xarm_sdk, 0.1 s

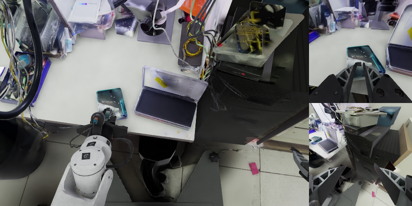R 253 -405 140, 75 31 -58, 37 -93 -2, 82. L 378 157 33, 80 1 -59, 0 -100 -1, 22. Camera 113 0 800, 36 0 -93, 1 -100 0
right.set_servo_cartesian([252.9, -405.0, 139.9, -178.4, -54.3, 20.7])
right.set_gripper_position(850)
left.set_servo_cartesian([377.6, 157.2, 32.8, -179.4, -53.6, -0.3])
left.set_gripper_position(223)

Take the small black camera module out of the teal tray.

left.set_servo_cartesian([379.1, 156.6, 29.7, -180.0, -54.1, 0.2])
left.set_gripper_position(69)
